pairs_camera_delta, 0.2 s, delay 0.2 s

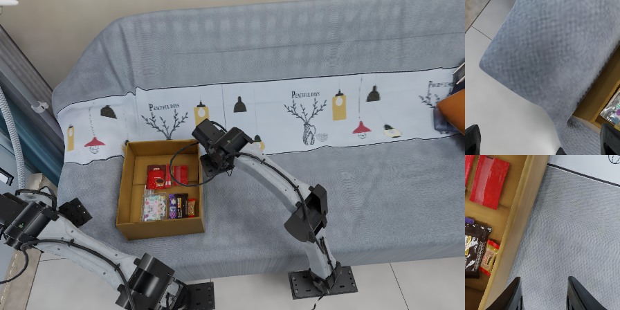R -57 40 892, -21 26 94, 90 -33 29, 33. L -445 184 737, -26 18 95, 75 -58 32, 86. Camera 985, -3 -53 -85

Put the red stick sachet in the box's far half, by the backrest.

R: position x=+25 y=+1 z=-14 rotation rx=-1.4 ry=-1.4 rz=-0.8 grip=-1 | L: position x=+0 y=+0 z=+0 rotation rx=+0.0 ry=+0.1 rz=+0.0 grip=+1
